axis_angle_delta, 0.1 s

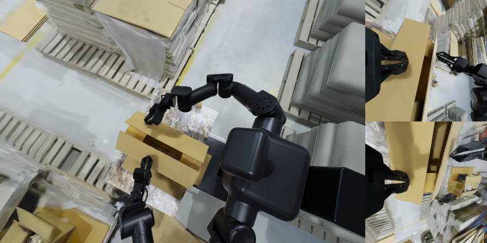R 557 -29 318, 43 51 -74, 88 -7 47, 0. L 446 160 320, 30 -70 -65, -94 -32 -10, 0. Camera 248 92 1204, 11 -24 -96, -91 -41 0

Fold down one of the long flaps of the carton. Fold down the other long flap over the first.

right position: -0.1 1.1 -1.0; rotation: -0.73 0.67 0.11 0.1
left position: -0.1 -1.0 -1.4; rotation: 0.02 0.98 -0.21 0.3
